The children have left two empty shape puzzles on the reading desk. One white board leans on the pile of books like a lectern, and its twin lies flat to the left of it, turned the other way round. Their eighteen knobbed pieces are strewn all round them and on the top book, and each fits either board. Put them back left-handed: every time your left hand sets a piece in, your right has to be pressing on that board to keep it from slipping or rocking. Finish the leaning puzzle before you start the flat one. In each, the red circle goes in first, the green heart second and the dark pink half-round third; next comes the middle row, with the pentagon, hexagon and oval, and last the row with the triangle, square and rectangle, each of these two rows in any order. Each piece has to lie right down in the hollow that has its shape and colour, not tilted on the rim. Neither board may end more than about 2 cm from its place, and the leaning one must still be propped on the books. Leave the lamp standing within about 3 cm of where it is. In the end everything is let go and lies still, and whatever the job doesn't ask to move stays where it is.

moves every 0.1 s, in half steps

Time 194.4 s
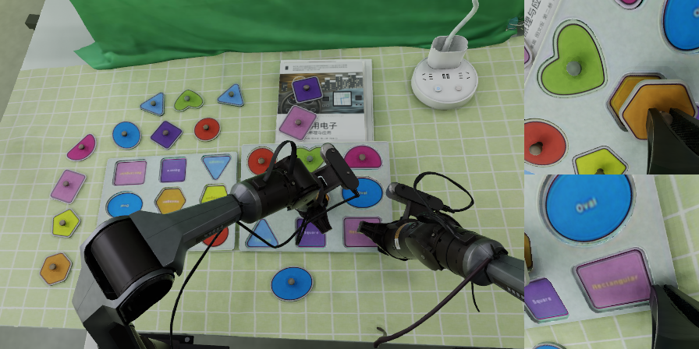C565 R531706306485595526591524466005 L497698325511597524547516413012

R506516489493502497500 L505496525505500497500
R508516488493504497500 L502488520505500497500
R508516488493504497500 L503486516
R506516489493504497500 L503486516
R506516489493502497500 L503486516
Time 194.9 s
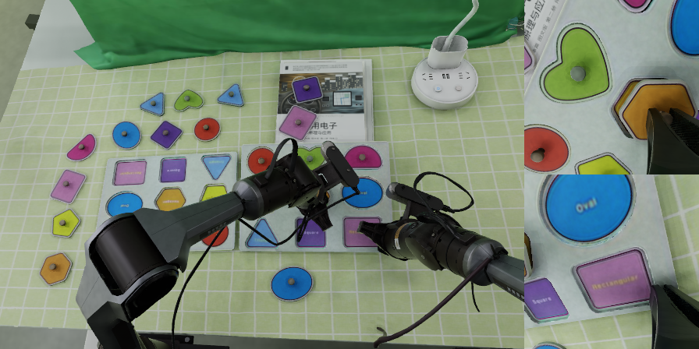C565 R531706306485595526591524466005 L497699327511596525547517413012

R508516488493502497500 L500488512
R508516488493502497500 L500492508
R508516488493504497500 L501494504
R508516488493504497500 L501494504
R506516489493504497500 L500496502
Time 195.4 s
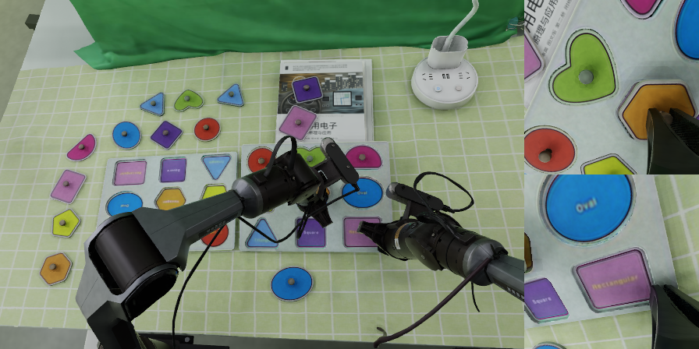C565 R531706306485595526591524466005 L497698328511596526547518414012

R508516488493502497500
R508516488493502497500
R508516488493502497500
R508516488493504497500 L500508500500502500500
R508516488493504497500 L498516500500504502500
R506516489493504497500 L496520499
R508516488493502497500 L493526497499504504500
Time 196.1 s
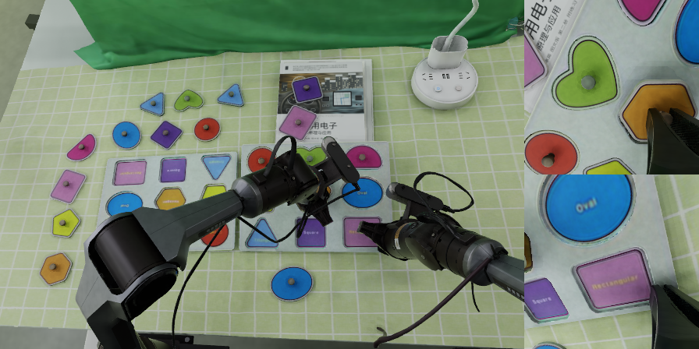C565 R531706306485595526591524466005 L498698329513595527546518413012

R508516488493502497500 L491526496497502505500
R508516488493502497500 L493522493497502505500
R506516489493504497500 L493518493
R508516488493504497500 L493516493
R506516489493504497500 L493516493
R508516488493502497500 L493514493
R508516488493502497500 L488512492
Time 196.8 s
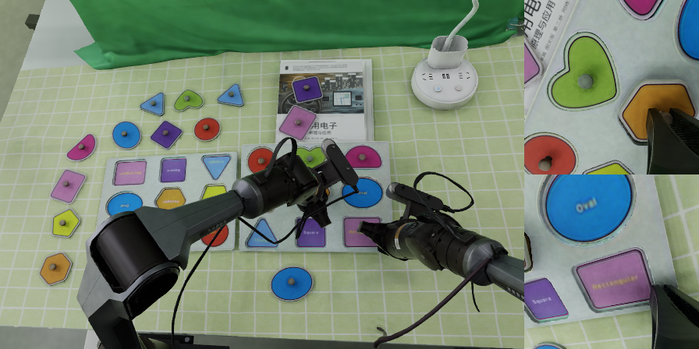C565 R531706306485595526591524466005 L497700328512596527545519413012

R508516488493502497500 L486508493
R508516488493504497500 L487506495
R506516489493504497500 L489502494
R508516488493504497500 L491500494
R508516488493502497500 L491502496
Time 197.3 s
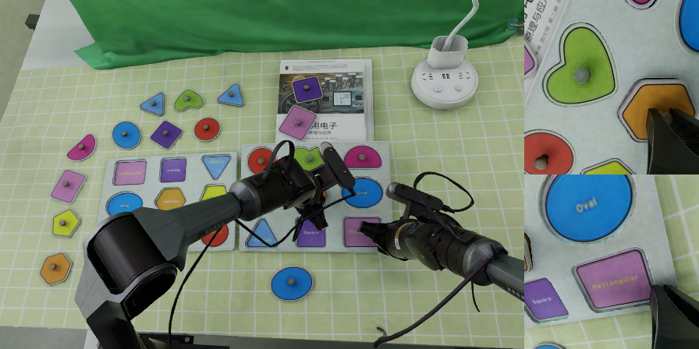C565 R531706306485595526591524466005 L496701328512596526545519412012

R508516488493502497500 L491502496
R508516488493504497500 L493500495
R508516488493504497500 L493502495
R506516489493504497500 L493502495
R508516488493502497500 L493502495
R508516488493502497500 L495500495
R506516489493502497500 L495500495
R508516488493504497500 L495500497
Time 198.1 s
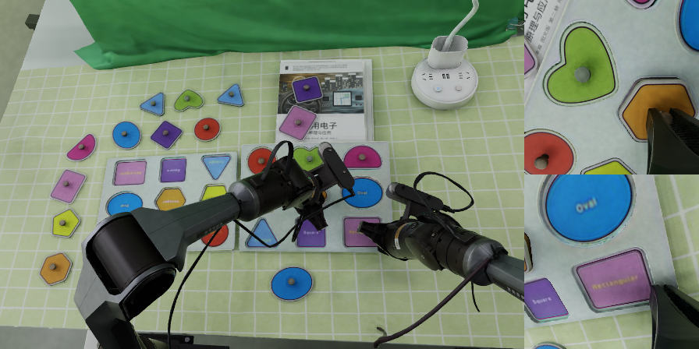C565 R531706306485595526591524466005 L496701328513596527545519413012

R508516488493504497500 L496500499500500500520
R508516488493504497500 L498500498500500500520
R508516488493502497500 L500500500500500500512
R508516488493502497500 L507494505
R508516488493504497500 L507492507
R506516489493504497500 L507494507
R508516488493504497500 L507494507
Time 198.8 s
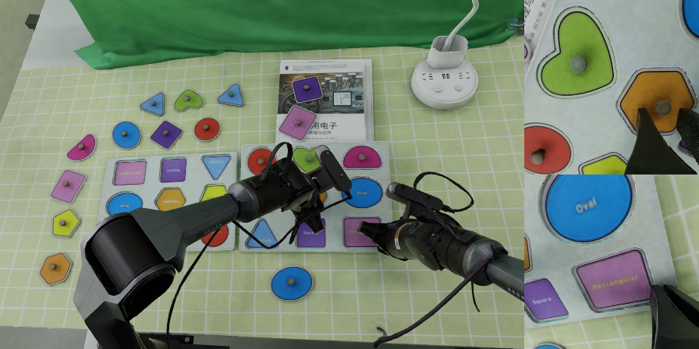C565 R531706306485595526591524466005 L494702326510596525545518412031

R508516488493502497500 L507482503
R508516488493502497500 L506472499
R508516488493504497500 L493462485492472489500
R508516488493504497500 L482456471482444481500
R508516488493504497500 L472464461472416473500
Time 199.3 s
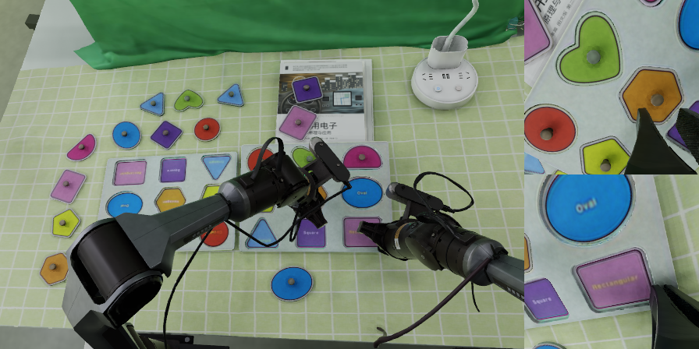C565 R531706306485595526591524466005 L494694326513596525559513420031

R508516488493504497500 L462478455465400468500
R508516488493502497500 L457496450459392470500
R508516488493502497500 L458502445457390470500
R508516488493504497500 L466506442456392472500
R508516488493504497500 L471508439456392474500
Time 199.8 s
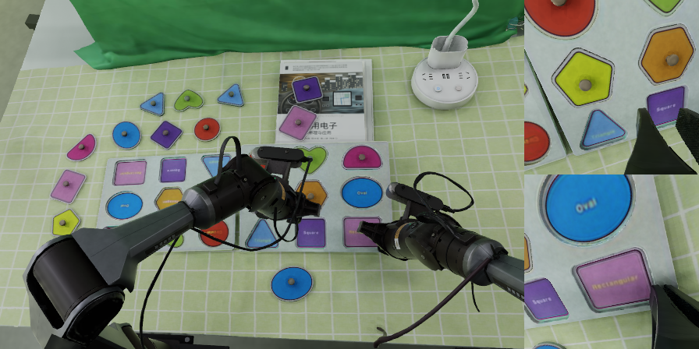C565 R531706306485595526591524466005 L486692316519597513597483481031

R508516488493504497500 L479510437454392477500
R508516488493504497500 L483512438452392477500
R508516488493502497500 L489514435451392479500
R508516488493502497500 L493514434448392484500
R508516488493504497500 L500518429445392489500
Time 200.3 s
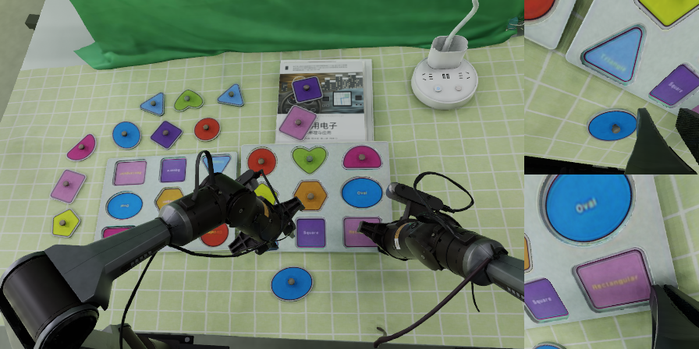C565 R531706306485595526591524466005 L482694304528596499579478557031

R508516488493504497500 L505520425443394491500
R508516488493504497500 L517528423450414494500
R508516488493504497500 L527536423458436496500
R508516488493502497500 L526544429472470502500
R508516488493502497500 L518552439481494506500
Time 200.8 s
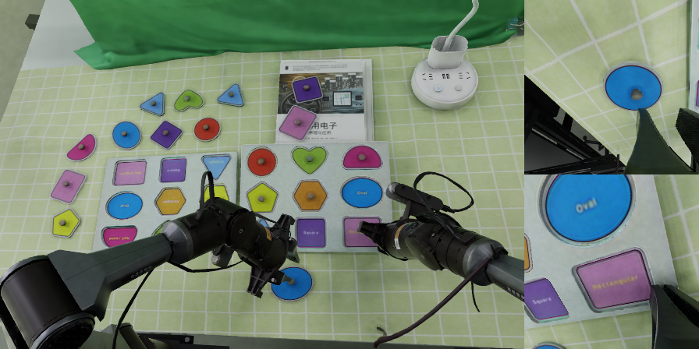C565 R531706306485595526591524466005 L486699291534593488543496590031

R508516488493504497500 L508544458489502506500
R508516488493504497500 L503528473493502506500
R508516488493504497500 L501516484
R508516488493504497500 L500512488
R508516488493502497500 L500512488
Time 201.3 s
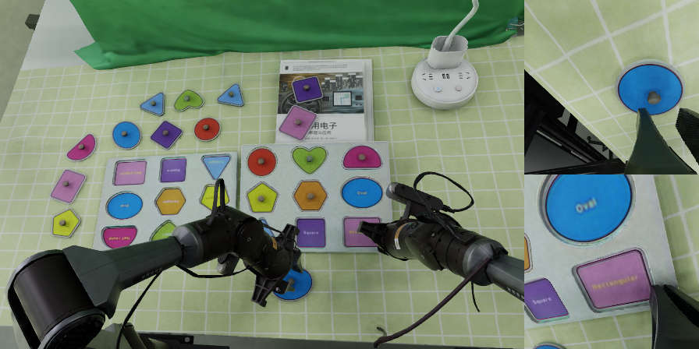C565 R531706306485595526591524466005 L487702288532594485544499590031

R508516488493502497500 L498512488
R508516488493504497500 L498510490
R508516488493504497500 L499508494
R508516488493504497500 L499504496
R508516488493504497500
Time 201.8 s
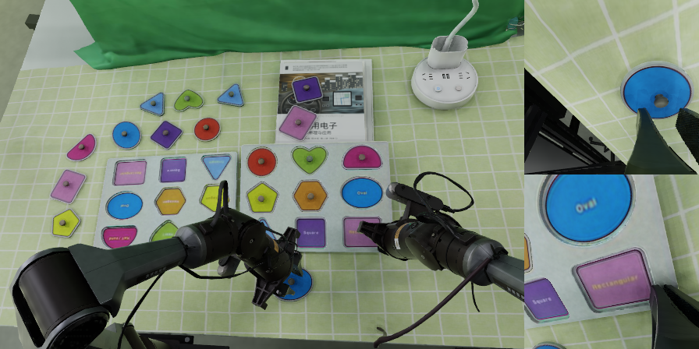C565 R531706306485595526591524466005 L486703287531594484544501590031

R508516488493502497500
R508516488493502497500
R508516488493504497500
R508516488493504497500 L498510502500500500495
R508516488493504497500 L498520502500500500495
R508516488493504497500 L498524502500500500493
R508516488493502497500 L499522504502500500493
R508516488493502497500 L499514506502500500493
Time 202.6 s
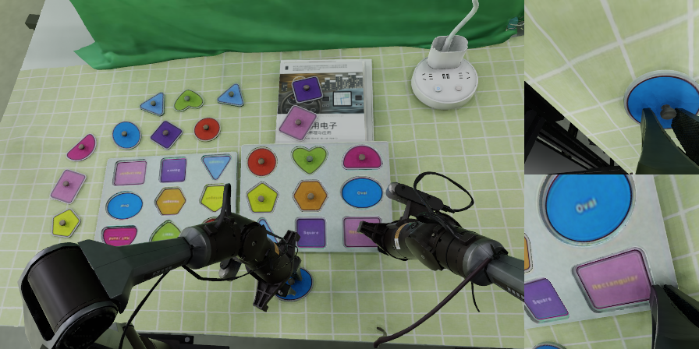C565 R531706306485595526591524466005 L486707286531594484543501590021

R508516488493504497500 L499506506502502500493
R508516488493504497500 L499502504500502500493
R508516488493504497500 L496502503500502500493
R508516488493504497500 L496502503500500500494
R508516488493502497500 L496502503500500500495
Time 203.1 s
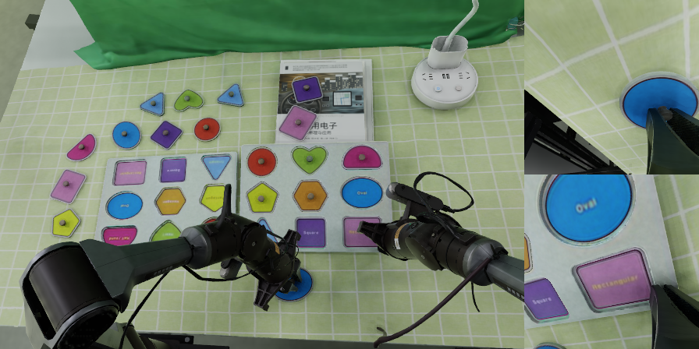C565 R531706306485595526591524466005 L487707287531594485544500590012

R508516488493502497500 L496496501498500500495
R508516488493504497500 L498488500498500500495
R508516488493504497500 L498468500500500500506
R508516488493504497500 L498450500
R508516488493504497500 L504440511500508502500
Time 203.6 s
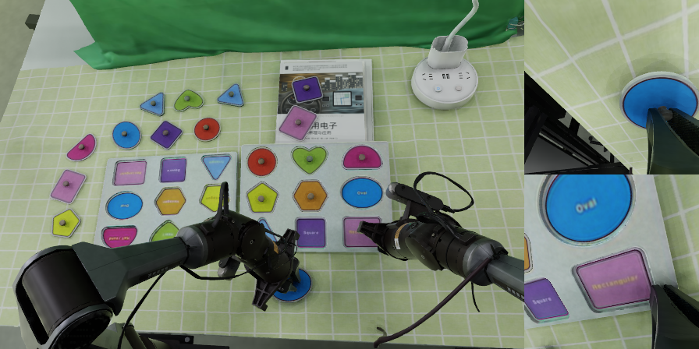C565 R531706306485595526591524466005 L486703286531594483544502590012

R508516488493502497500 L510442520499514506500
R508516488493502497500 L539450551507520503500
R508516488493504497500 L567458578512522498500
R508516488493504497500 L588468602515522495500
R508516488493504497500 L596474611517522492500
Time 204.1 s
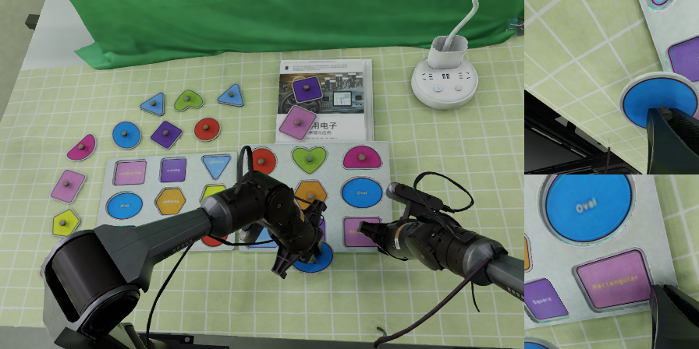C565 R531706306485595526591524466005 L499695299530594484555497584012

R508516488493504497500 L599478615519522492500
R508516488493502497500 L599482615520522490500
R508516488493502497500 L599484615524516487500
R508516488493504497500 L598486613527512482500
R508516488493504497500 L571496588520506486500
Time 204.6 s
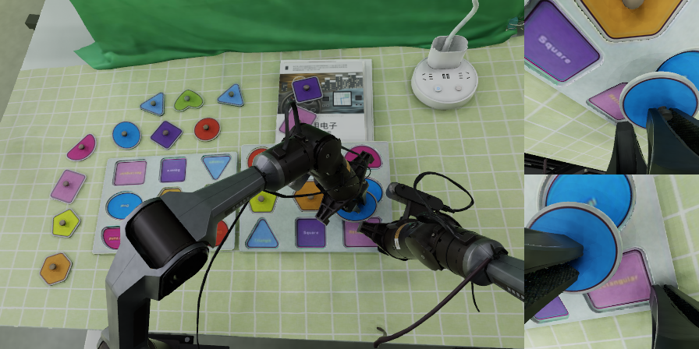C565 R531706306485595526591524466005 L520695322537593493562481576012

R508516488493504497500 L545506562514504491500
R508516488493502497500 L519504535507502496500
R506516489493502497500 L510496520505500497500
R508516488493504497500 L505486513505500497500
R508516488493504497500 L504484511505500497500
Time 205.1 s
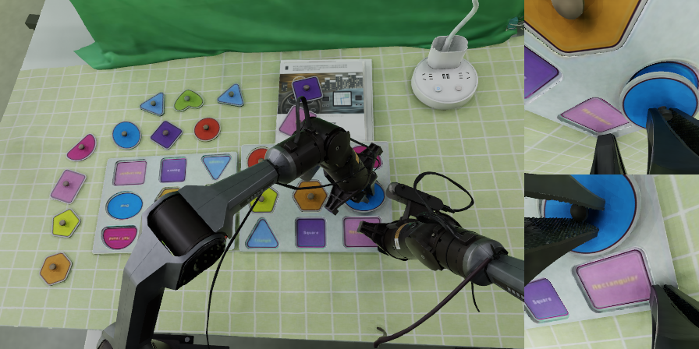C565 R531706306485595526591524466005 L523698327537593494563479575012

R508516488493504497500 L504482511505500497500
R508516488493502497500 L504482511505500497500
R508516488493502497500 L502486510505500497500
R506516489493504497500 L500490508
R508516488493504497500 L499492506
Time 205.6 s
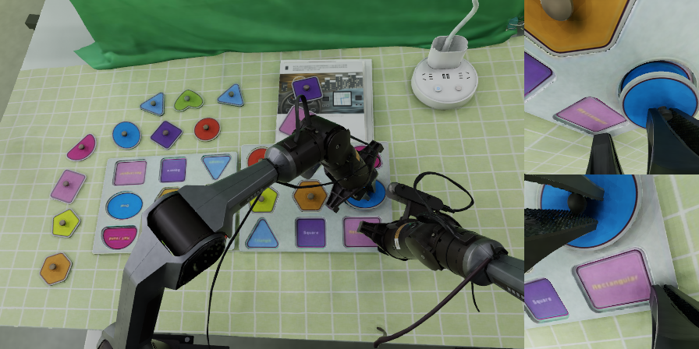C565 R531706306485595526591524466005 L524697328538592495563478574012

R508516488493504497500 L501492504
R508516488493502497500 L500494502
R508516488493502497500 L500496500
R508516488493504497500
R508516488493504497500
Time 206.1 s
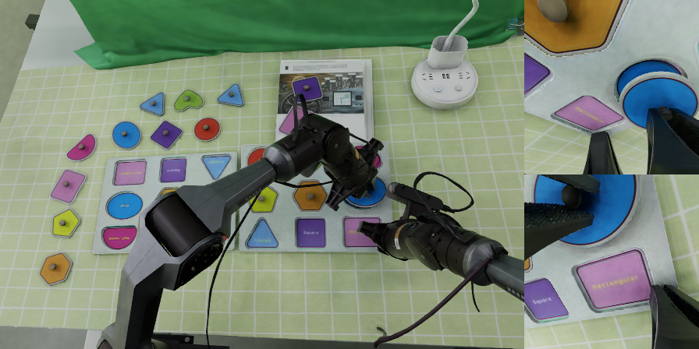C565 R531706306485595526591524466005 L524696328539592497563476574012

R508516488493504497500
R508516488493502497500
R508516488493502497500
R508516488493504497500 L500514498
R508516488493504497500 L502522498
R508516488493504497500 L502526498
R506516489493502497500 L501524496
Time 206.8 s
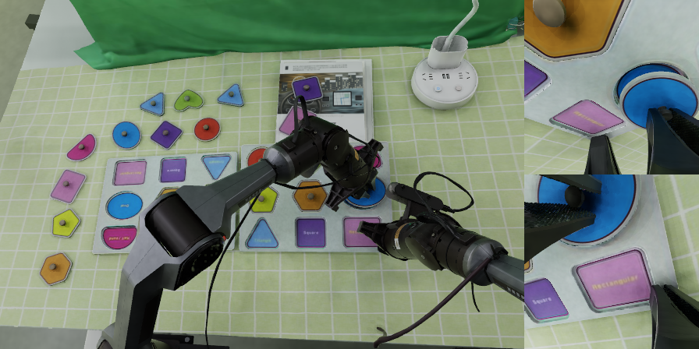C565 R531706306485595526591524466005 L524697329540592498563475574012

R508516488493502497500 L501520496
R508516488493504497500 L501518494
R508516488493504497500 L501514494
R508516488493504497500 L501514494
R508516488493502497500 L501510496
R508516488493502497500 L500508498
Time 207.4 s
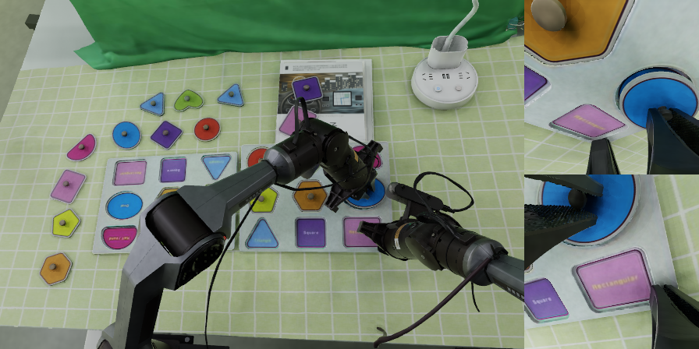C565 R531706306485595526591524466005 L524698329539592498563475574012

R508516488493504497500 L496506499
R508516488493504497500 L489506498
R508516488493504497500 L487506498
R508516488493504497500 L487504497
R508516488493502497500 L491500498
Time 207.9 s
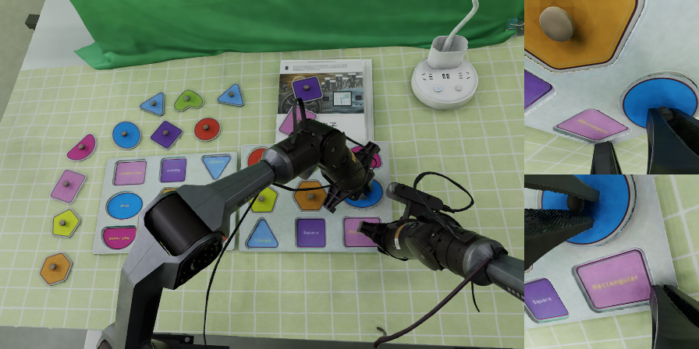C565 R531706306485595526591524466005 L523699329539592497563475573012

R508516488493502497500 L493500497
R508516488493504497500 L493502497
R508516488493504497500 L493502497
R508516488493504497500 L493502497
R508516488493504497500 L493500495
R508516488493502497500 L493502497
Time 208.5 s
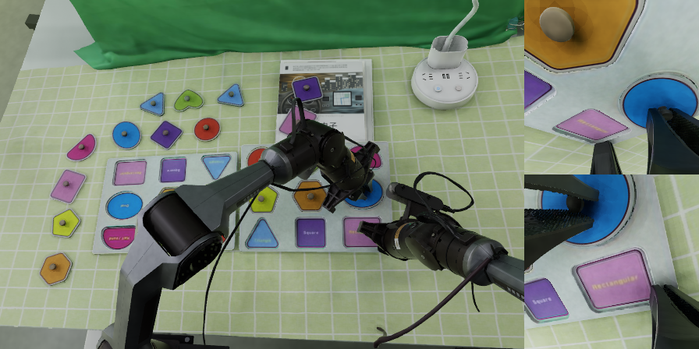C565 R531706306485595526591524466005 L523699329540592498563475574012

R508516488493502497500 L495502497
R508516488493504497500 L496500499
R508516488493504497500 L496500499
R508516488493504497500 L496500499500500500520
R508516488493504497500 L496502499500500500520
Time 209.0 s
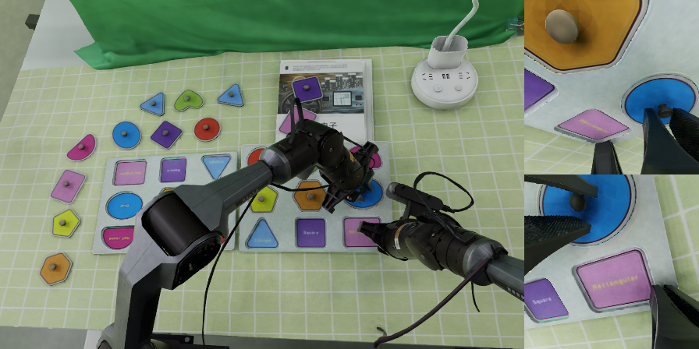C565 R531706306485595526591524466005 L522699329539592497562476574024

R508516488493502497500 L500500498500500500513
R508516488493502497500 L506496501
R508516488493504497500 L510496498
R508516488493504497500 L508496498
R508516488493504497500 L508496500
R508516488493504497500 L507484496
R508516488493502497500 L507472493
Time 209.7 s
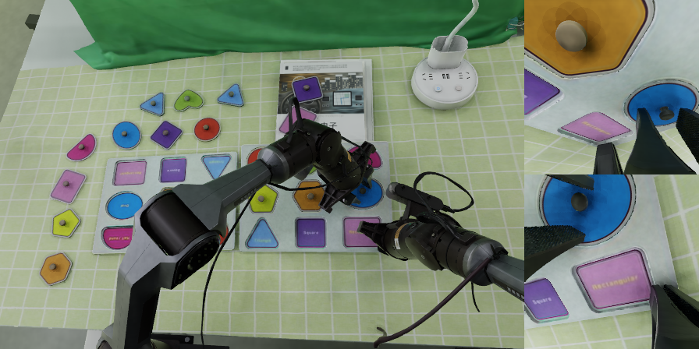C565 R531706306485595526591524466005 L521699329539592497562476574031

R508516488493502497500 L481458508517524505500
R508516488493504497500 L455448521533544510500
R508516488493504497500 L428450559552566516500
R508516488493504497500 L412458591563576518500
R508516488493504497500 L406474621568578523500
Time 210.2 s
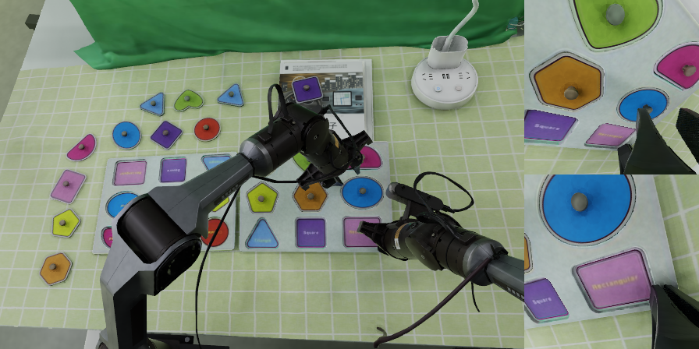C565 R531706306485595526591524466005 L512689336534594508585465539031

R508516488493502497500 L409484635569578527500
R508516488493502497500 L422490649568576531500
R508516488493504497500 L437488660568574533500
R508516488493504497500 L450496665565570538500
R508516488493504497500 L459504668563566538500
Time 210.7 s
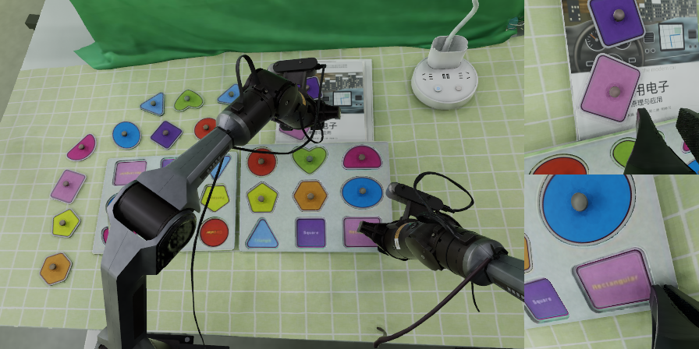C565 R531706306485595526591524466005 L498686366526591533595482476031

R508516488493504497500 L479510666557548529500
R508516488493502497500 L496514662553532518500
R508516488493502497500 L504528620536514507500
R508516488493504497500 L506542578520504500500
R508516488493504497500 L502532542510500498500
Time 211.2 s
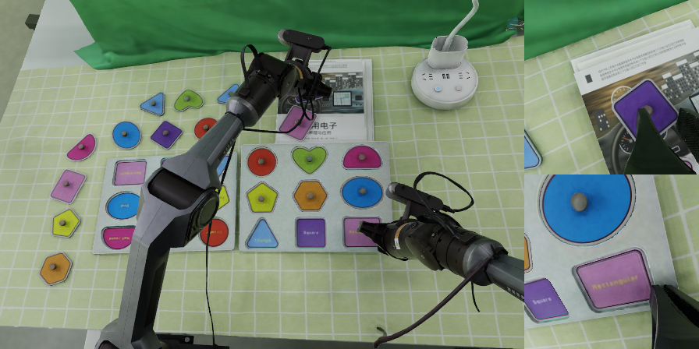C565 R531706306485595526591524466005 L498691389525583551590500456031

R508516488493504497500 L499518525
R508516488493504497500 L497504517
R508516488493502497500 L497498515
R508516488493502497500 L495498513
R508516488493504497500 L495500513
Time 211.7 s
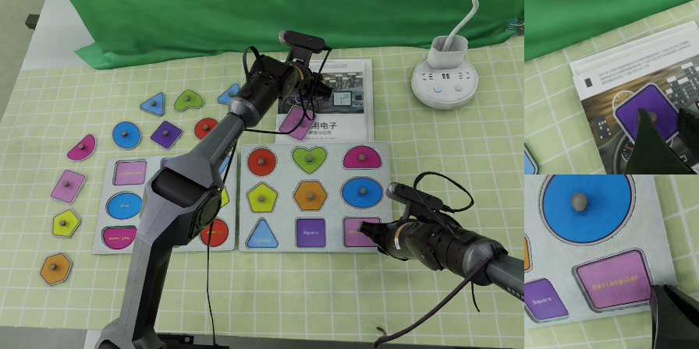C565 R531706306485595526591524466005 L498692391526582552590500456031

R508516488493504497500 L496502511
R508516488493504497500 L497502507
R508516488493502497500 L498502502
R508516488493502497500
R508516488493504497500
R508516488493504497500
R508516488493504497500 L497516496498500500495
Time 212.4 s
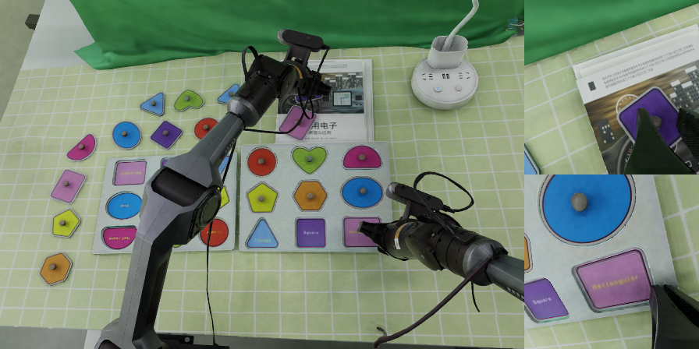C565 R531706306485595526591524466005 L498692392526581553590500456031

R508516488493504497500 L496532493498500500495
R508516488493502497500 L496536493498500500493
R508516488493502497500 L497530495498500500493
R508516488493504497500 L498512498500500500493
R508516488493504497500 L498506498500500500493
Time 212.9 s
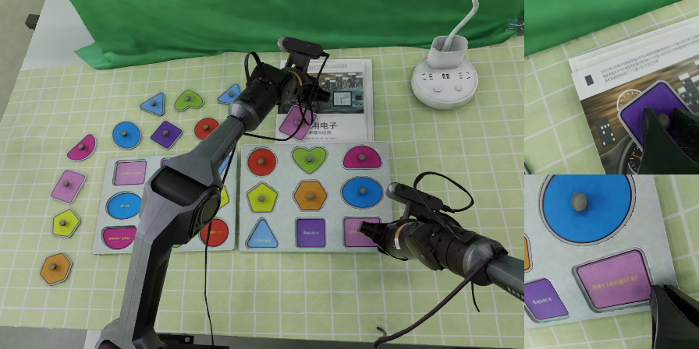C565 R531706306485595526591524466005 L497697391526581553590500456019

R508516488493504497500 L497506496498500500493
R508516488493504497500 L497506495498500502493
R508516488493502497500 L497506495498500502494
R508516488493502497500 L497506495496500501495
R508516488493504497500 L499506494496500501495
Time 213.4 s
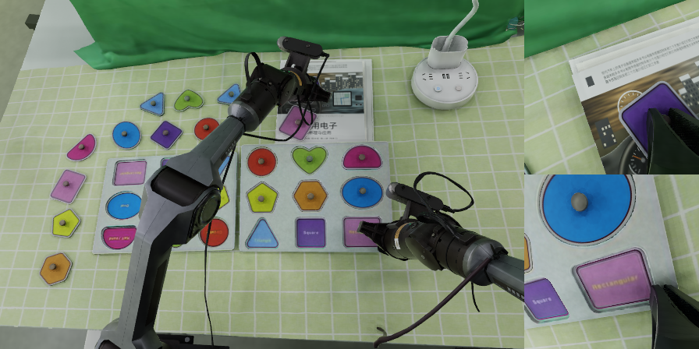C565 R531706306485595526591524466005 L497697392526581553590500456012

R508516488493504497500 L499506494496500501495
R508516488493504497500 L498494498498498500506
R508516488493502497500 L500482500
R508516488493502497500 L505460487502516508500
R508516488493504497500 L511436473505534513500
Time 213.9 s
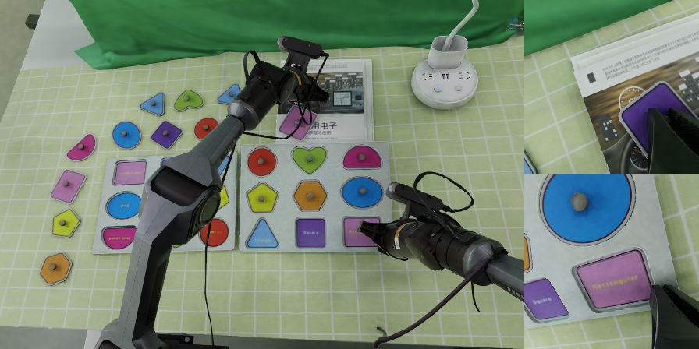C565 R531706306485595526591524466005 L497696390525582551588502453012

R508516488493504497500 L514420436511566522500
R508516488493504497500 L517408401514588528500
R508516488493502497500 L516428366514602530500
R508516488493502497500 L516452348512608530500
R508516488493504497500 L514478336511608526500
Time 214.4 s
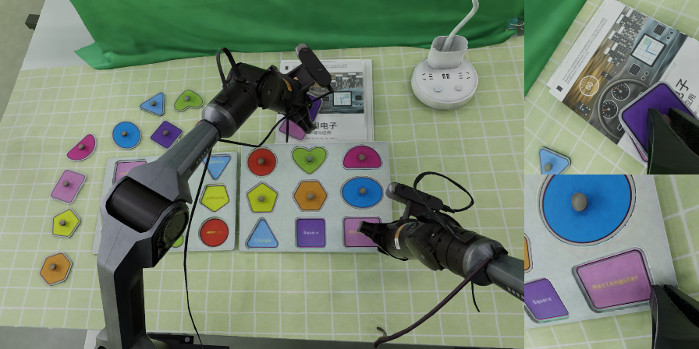C565 R531706306485595526591524466005 L496683368535586537542520412012

R508516488493504497500 L512492330511608522500
R508516488493504497500 L510504329511606516500
R508516488493504497500 L512510328511606512500
R508516488493502497500 L510522331509602506500
R508516488493502497500 L509530333507596505500
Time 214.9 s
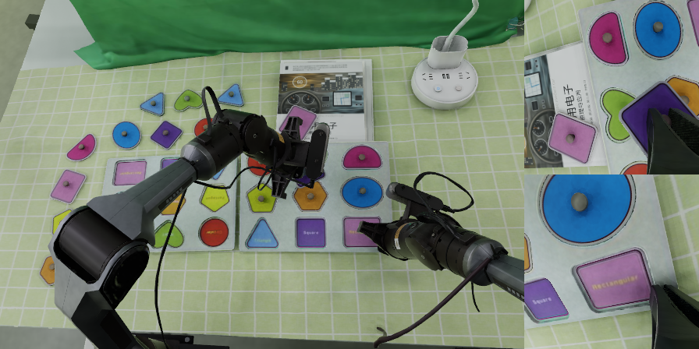C565 R531706306485595526591524466005 L496687333543590511469526409012

R508516488493504497500 L506548350499578504500
R508516488493504497500 L507558366495560503500
R508516488493504497500 L505562405491536504500
R508516488493502497500 L503558436491520504500
R508516488493502497500 L506536470494508501500
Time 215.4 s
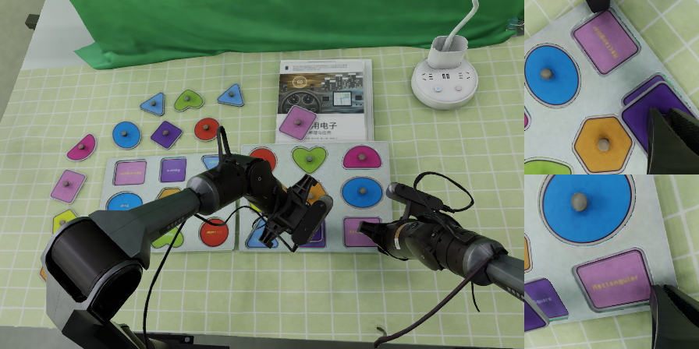C565 R531706306485595526591524466005 L494698311539592492438519424012

R508516488493504497500 L509520486
R508516488493504497500 L511506494
R508516488493504497500 L511502494
R508516488493502497500 L511502494
R508516488493502497500 L511502494
